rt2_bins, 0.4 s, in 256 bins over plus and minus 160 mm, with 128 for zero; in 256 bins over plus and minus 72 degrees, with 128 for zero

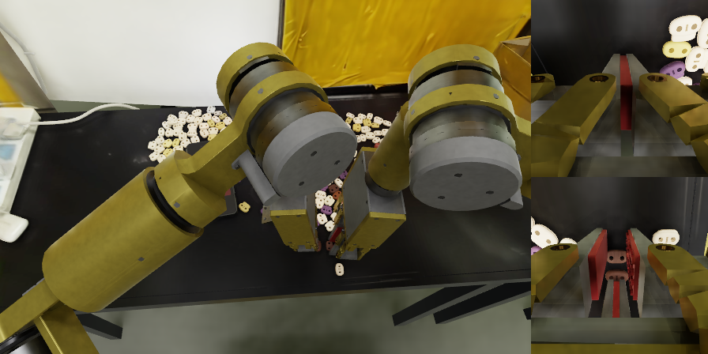R 400 1 18, 0 5 -100, -100 10 0, 14. L 404 46 20, -2 -25 -97, 99 -11 0, 0. Camera 207 141 559, 51 -5 -86, -5 -100 2

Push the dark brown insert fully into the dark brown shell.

0 128 128 128 128 128 128 216 128 126 126 128 128 128 255
